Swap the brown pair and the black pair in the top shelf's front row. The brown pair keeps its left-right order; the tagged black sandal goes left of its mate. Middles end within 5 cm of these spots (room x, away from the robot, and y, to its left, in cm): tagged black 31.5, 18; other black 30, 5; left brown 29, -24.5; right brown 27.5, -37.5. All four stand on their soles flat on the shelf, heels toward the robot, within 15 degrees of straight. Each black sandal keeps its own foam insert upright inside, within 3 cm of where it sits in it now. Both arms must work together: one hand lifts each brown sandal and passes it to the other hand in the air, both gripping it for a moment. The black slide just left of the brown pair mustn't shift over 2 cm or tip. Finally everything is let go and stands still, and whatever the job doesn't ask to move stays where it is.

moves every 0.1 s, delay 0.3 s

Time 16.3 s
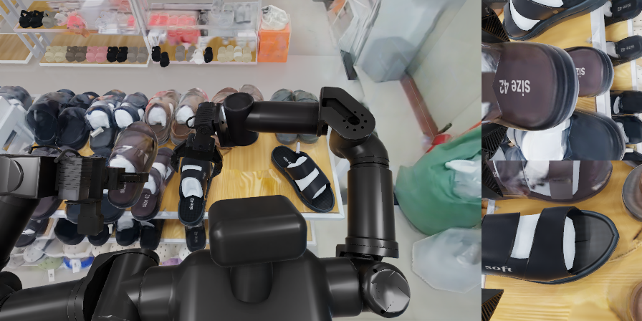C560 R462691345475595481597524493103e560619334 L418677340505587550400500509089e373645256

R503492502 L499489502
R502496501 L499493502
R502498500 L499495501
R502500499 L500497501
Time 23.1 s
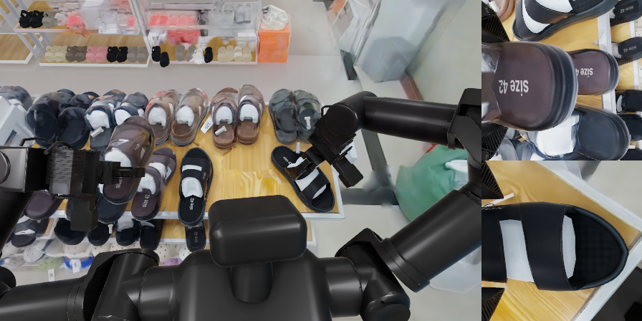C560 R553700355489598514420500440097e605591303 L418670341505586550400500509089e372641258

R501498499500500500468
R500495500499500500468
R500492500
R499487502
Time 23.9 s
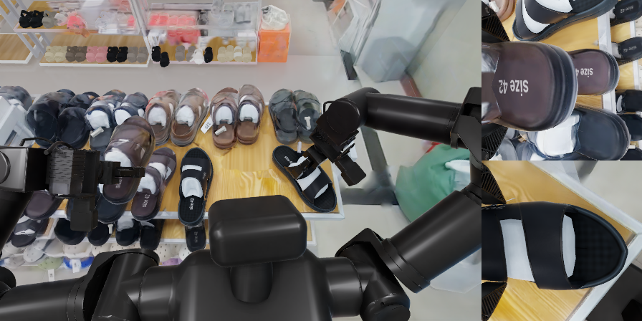C560 R554697354490599513420499441092e605590302 L418670341505586550400500509089e372641258

R498487502
R498491502
R498494502
R498497501
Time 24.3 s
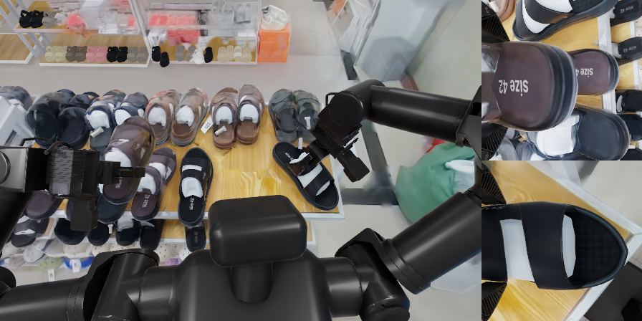C560 R554691354490599513420499441092e604587301 L418670341505586550400500509089e372641258

R499498501
R499498501
R499498501
R498498501
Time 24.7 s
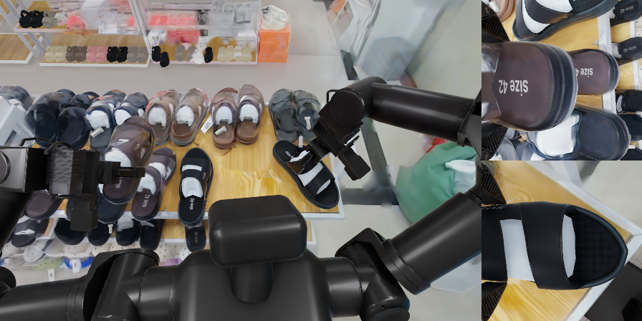C560 R553690355490599513420499441092e604587300 L418670341505586550400500509089e372641258

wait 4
R494500499501492500490
R489501497501484500490
R485502493499481500490
R485502492499482500490
R485501493499481500490
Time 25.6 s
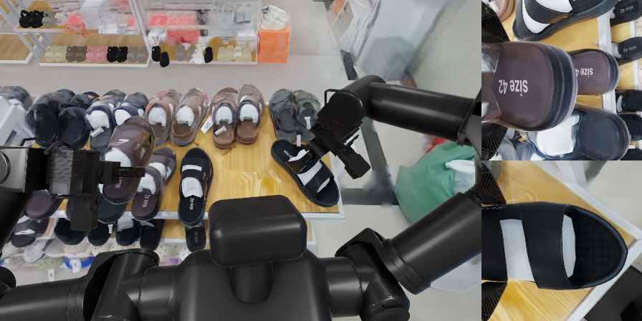C560 R552689355489598514424501435092e603587300 L418670341505586550400500509089e372641258

R485501493499481500490
R485501494500482500490
R486502493500481500490
R486502493499481500490
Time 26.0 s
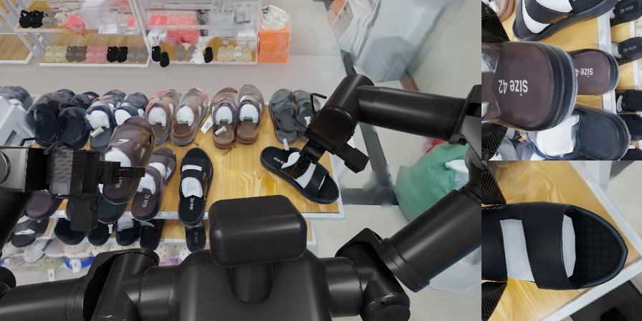C560 R546689353486598510445500417092e603589303 L418670341505586550400500509089e372641258

R485502493499482500490
R485502493500482500490
R486502493500481500490
R486502493499481500490
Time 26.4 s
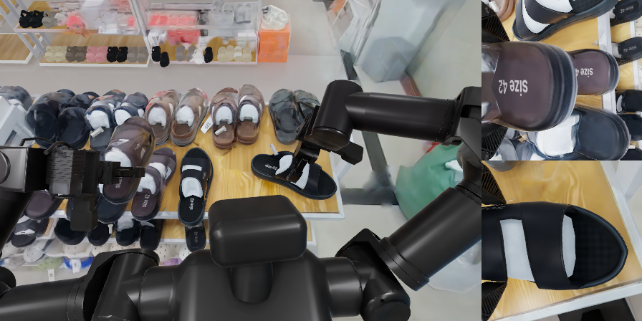C560 R541689351484599506468500405092e602590305 L418670341505586550400500509089e372641258

R486502493499481500490
R486502493499481500490
R487502494500482499490
R487502494500482499490
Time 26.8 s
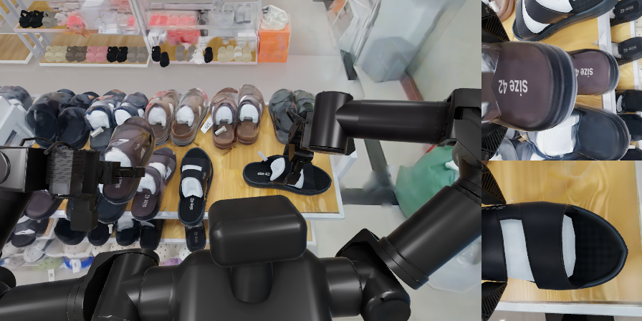C560 R535689349483598501495500400092e601590306 L418670341505586550400500509089e372641258

R487502494499481500490
R488503495499482500490
R489505495500483499490
R488505496500483499490
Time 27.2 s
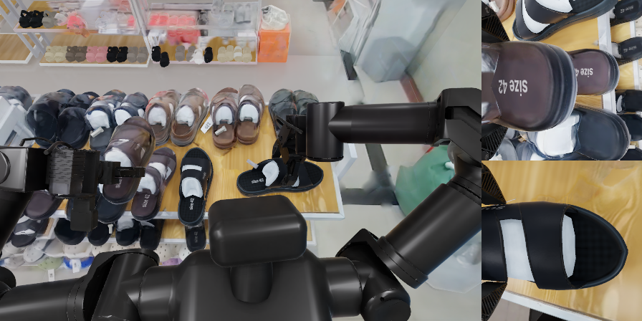C560 R529689347483599497522500402092e599590308 L418670341505586550400500509089e372641258

R487505496499483500490
R488505498499484500490
R488506498499484499490
R488506498500484499490
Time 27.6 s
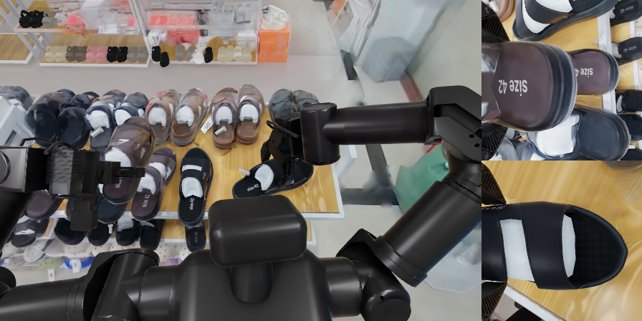C560 R523690345485599493546501411092e597590310 L418670341505586550400500509089e372641258

R487505498500484500490
R487505498499484500490
R487505499499483500490
R487505499500483500490
